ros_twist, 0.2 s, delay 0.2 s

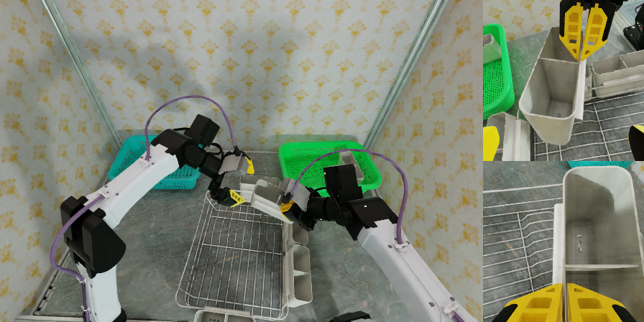R 271 -148 244, 40 67 -63, 91 -38 17, 3. L 316 -38 287, -13 -83 -54, -96 24 -14, 90. Camera -100 -41 810, 70 2 -72, 3 -100 0

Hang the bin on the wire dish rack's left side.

right_twist: {linear: {x: 0.002, y: 0.001, z: -0.004}, angular: {x: 0.00, y: 0.00, z: 0.00}}
right_gripper: {position: 0.000}
left_twist: {linear: {x: 0.003, y: 0.000, z: 0.002}, angular: {x: 0.00, y: 0.00, z: 0.00}}
left_gripper: {position: 0.091}
